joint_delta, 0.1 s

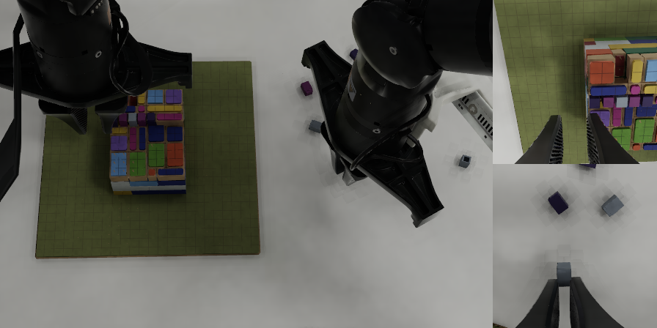R joints 36 107 -58 -3 43 101, 258 -116 47, 1 2 -100, -88 -47 -1, 6. L joints -34 111 -73 1 56 -35, 296 101 75, -2 0 -100, 0 -100 0, 14. Camera -22 14 680, 41 -6 -91, -4 -100 4

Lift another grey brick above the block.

R500500500500500500495 L500503503500494502499
